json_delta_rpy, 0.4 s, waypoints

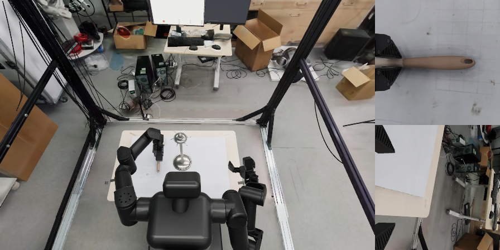R 373 -353 232, 79 18 -59, 24 -97 2, 108. L 494 210 20, 6 10 -99, -5 99 10, 15. Camera -166 -41 1451, 56 1 -83, 1 -100 -1

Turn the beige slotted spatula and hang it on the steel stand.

{"left": {"position": {"x": -13.5, "y": 23.1, "z": 19.7}, "rotation": {"roll": -5.9, "pitch": 6.3, "yaw": 10.9}, "grip": 0.00}}
